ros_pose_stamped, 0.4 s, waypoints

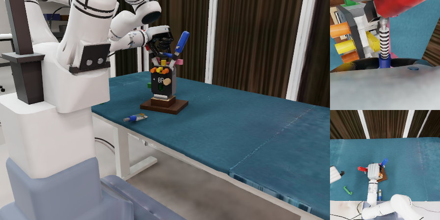R 466 39 224, 51 -5 -86, 85 18 50, 15, tips -8 100 115, -25 113 146, -24 69 86, -40 74 73, -55 78 62. L 402 284 316, 52 7 -85, 30 -95 11, 35, tips -12 93 123, 3 125 151, 10 72 83, 28 75 80, 45 79 71. Camera -314 -648 377, 70 63 -35, 67 -74 0
right_pose: {position: {x: 0.4657, y: 0.0387, z: 0.2244}, orientation: {x: 0.624, y: 0.734, z: 0.152, w: 0.221}}
right_gripper: {position: 0.0150}
right_thumb: {thumb_x: -0.0081, thumb_y: 0.1003, thumb_z: 0.1152}
right_index: {index_x: -0.0254, index_y: 0.1133, index_z: 0.1462}
right_middle: {middle_x: -0.0239, middle_y: 0.0688, middle_z: 0.0860}
right_ring: {ring_x: -0.0395, ring_y: 0.0744, ring_z: 0.0734}
right_little: {little_x: -0.0553, little_y: 0.0775, little_z: 0.0620}
left_pose: {position: {x: 0.4019, y: 0.2838, z: 0.3164}, orientation: {x: 0.949, y: 0.162, z: 0.272, w: 0.009}}
left_gripper: {position: 0.0346}
left_thumb: {thumb_x: -0.0121, thumb_y: 0.0930, thumb_z: 0.1230}
left_index: {index_x: 0.0030, index_y: 0.1246, index_z: 0.1508}
left_middle: {middle_x: 0.0102, middle_y: 0.0724, middle_z: 0.0832}
left_ring: {ring_x: 0.0284, ring_y: 0.0752, ring_z: 0.0799}
left_little: {little_x: 0.0450, little_y: 0.0795, little_z: 0.0707}

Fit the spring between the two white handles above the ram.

right_pose: {position: {x: 0.4655, y: 0.0378, z: 0.2201}, orientation: {x: 0.605, y: 0.738, z: 0.112, w: 0.277}}
right_gripper: {position: 0.0000}
right_thumb: {thumb_x: -0.0081, thumb_y: 0.1003, thumb_z: 0.1153}
right_index: {index_x: -0.0254, index_y: 0.1138, index_z: 0.1464}
left_pose: {position: {x: 0.4019, y: 0.2839, z: 0.3165}, orientation: {x: 0.948, y: 0.162, z: 0.272, w: 0.008}}
left_gripper: {position: 0.0404}
left_thumb: {thumb_x: -0.0121, thumb_y: 0.0932, thumb_z: 0.1226}
left_index: {index_x: 0.0030, index_y: 0.1239, index_z: 0.1507}
